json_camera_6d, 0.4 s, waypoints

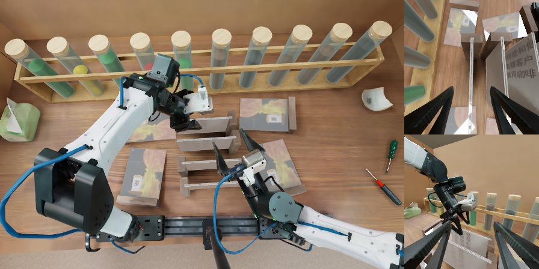R 68 15 555, -44 -89 14, 90 -43 10, 73. L -15 -52 683, 57 22 79, 8 94 -32, 61. Camera 786, 0 -31 -95
{"right": {"position": [0.068, 0.015, 0.555], "rotation": [0.029, -0.169, -0.985, 0.896, -0.432, 0.101], "gripper": 0.073}, "left": {"position": [-0.015, -0.052, 0.683], "rotation": [0.815, -0.244, -0.526, 0.078, 0.945, -0.319], "gripper": 0.061}}

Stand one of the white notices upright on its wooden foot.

{"right": {"position": [0.020, 0.028, 0.541], "rotation": [0.082, -0.122, -0.989, 0.858, -0.497, 0.133], "gripper": 0.073}, "left": {"position": [0.006, -0.047, 0.707], "rotation": [0.818, -0.236, -0.525, 0.074, 0.948, -0.311], "gripper": 0.060}}
